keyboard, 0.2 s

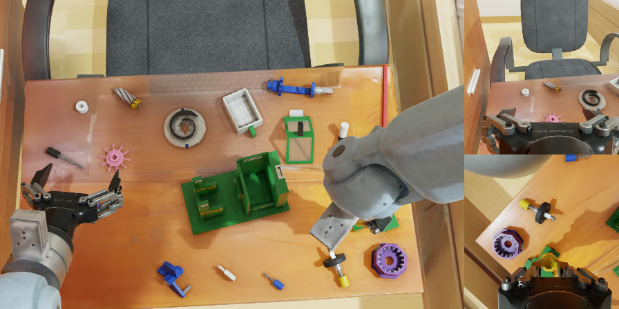R 208 1038 231, 17 98 6, -74 9 66, 25. L -227 968 294, 9 60 79, 99 -2 -10, 104. Camera 1099, 0 95 31, 100 0 0

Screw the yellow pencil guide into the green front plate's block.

R> a1 s1 x11
